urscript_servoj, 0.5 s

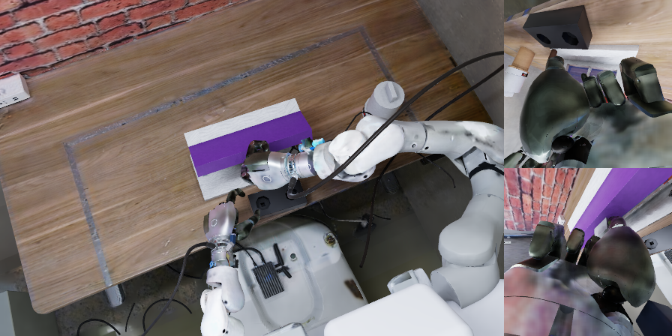R joints -7 -54 -45 -141 -49 40 44, 428 8 291, 49 -3 -87, -6 -100 0, 33, tips 41 -139 240, 42 -184 242, 32 -140 150, 53 -143 142, 67 -149 120. L joints 92 47 20 -148 26 37 4, 361 61 125, 23 -72 -65, 95 30 0, 49, tips -11 137 241, -10 198 239, 4 149 142, 22 153 132, 41 163 118. Camera 101 162 1357, 28 -12 -95, -39 -92 0
servoj([-0.1173, -0.9481, -0.7893, -2.4604, -0.8514, 0.6923, 0.7650]) # right
rq_move(165) # right
set_thumb([0.041, -0.139, 0.240]) # right
set_index([0.042, -0.184, 0.242]) # right
set_middle([0.032, -0.140, 0.150]) # right
set_ring([0.053, -0.143, 0.142]) # right
set_little([0.067, -0.149, 0.120]) # right
servoj([1.6060, 0.8268, 0.3412, -2.5762, 0.4533, 0.6510, 0.0693]) # left
rq_move(125) # left
set_thumb([-0.011, 0.137, 0.241]) # left
set_index([-0.010, 0.198, 0.239]) # left
set_middle([0.004, 0.149, 0.142]) # left
set_ring([0.022, 0.153, 0.132]) # left
set_little([0.041, 0.163, 0.118]) # left

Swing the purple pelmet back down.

servoj([-0.2254, -0.9580, -0.8100, -2.4554, -1.0026, 0.6791, 0.6837]) # right
rq_move(255) # right
set_index([0.042, -0.184, 0.241]) # right
rq_move(116) # left
